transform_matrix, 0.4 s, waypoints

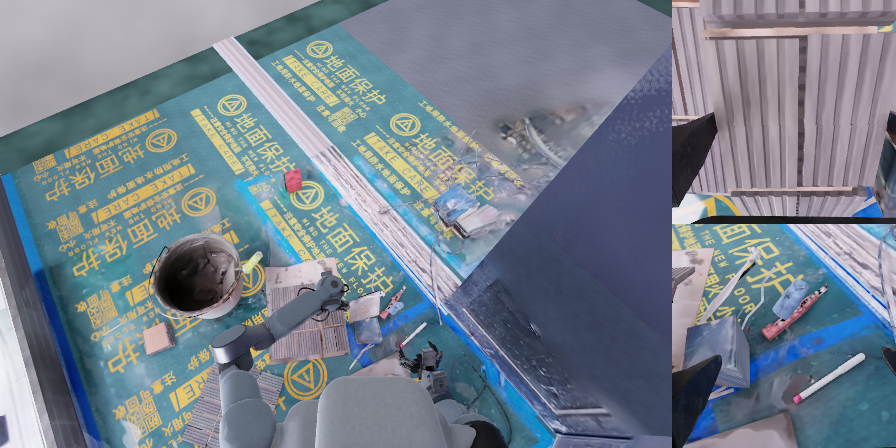R 288 -206 222, 78 14 -61, 16 -99 -2, 101. L 432 85 81, -1 1 -100, 17 -98 -2, 97. Camera 57 42 1520, 48 2 -88, 0 -100 -2
right matrix: 0.603 0.164 0.781 0.288 0.084 -0.986 0.142 -0.206 0.793 -0.020 -0.608 0.222; gripper: 0.101
left matrix: 0.985 0.173 -0.007 0.432 0.173 -0.985 0.014 0.085 -0.005 -0.015 -1.000 0.081; gripper: 0.097

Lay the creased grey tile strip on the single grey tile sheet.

left matrix: 0.985 0.171 -0.001 0.340 0.171 -0.985 -0.005 0.181 -0.002 0.005 -1.000 0.088; gripper: 0.056
